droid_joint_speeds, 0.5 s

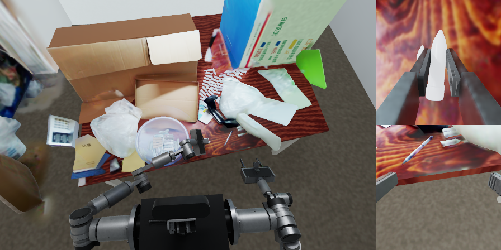R joints 64 -69 -69 -137 29 64 3, 316 -403 142, 78 0 -62, -1 -100 -1, 92. L joints -126 -121 155 -49 -15 56 18, 476 -164 66, 30 -49 -82, -96 -14 -26, 15. Camera 21 -17 1291, 43 -2 -90, -5 -100 0

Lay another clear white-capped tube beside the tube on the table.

[0.00, 0.00, 0.00, 0.00, 0.00, 0.00, 0.00, 0.00, -0.04, -0.05, 0.18, 0.45, -0.08, -0.43, -0.07, 1.00]
